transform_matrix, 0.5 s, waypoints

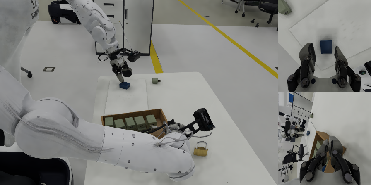R 543 -87 72, 28 88 -39, 38 -48 -79, 0. L 384 310 59, 37 -24 -90, -56 -83 0, 56. Camera 344 -656 612, 10 83 -55, 99 -12 0
right matrix: 0.880 0.384 0.278 0.543 -0.070 -0.475 0.877 -0.087 0.469 -0.792 -0.391 0.072; gripper: 0.000
left matrix: 0.743 -0.559 0.367 0.384 -0.503 -0.829 -0.245 0.310 0.441 -0.003 -0.897 0.059; gripper: 0.056

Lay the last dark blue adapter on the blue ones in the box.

right matrix: 0.889 0.371 0.268 0.538 -0.062 -0.483 0.873 -0.088 0.454 -0.793 -0.407 0.065
left matrix: 0.740 -0.569 0.358 0.381 -0.512 -0.822 -0.248 0.308 0.436 0.000 -0.900 0.028; gripper: 0.023
